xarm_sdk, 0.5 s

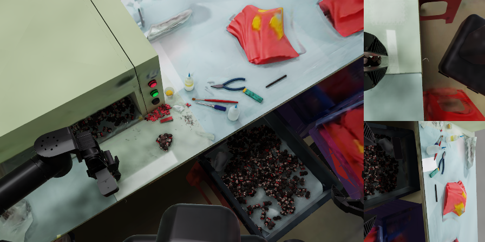R 261 -436 201, 76 31 -58, 39 -92 2, 94. L 293 273 37, -14 -9 -99, -47 88 -1, 16. Camera 51 16 1142, 38 2 -92, 1 -100 -2
right.set_servo_cartesian([261.3, -436.3, 200.7, 178.3, -54.8, 24.1])
right.set_gripper_position(850)
left.set_servo_cartesian([293.5, 273.2, 37.2, -179.4, -9.7, -152.2])
left.set_gripper_position(142)

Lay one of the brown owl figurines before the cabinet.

left.set_servo_cartesian([292.3, 273.4, 19.1, -179.7, -9.9, -152.2])
left.set_gripper_position(101)
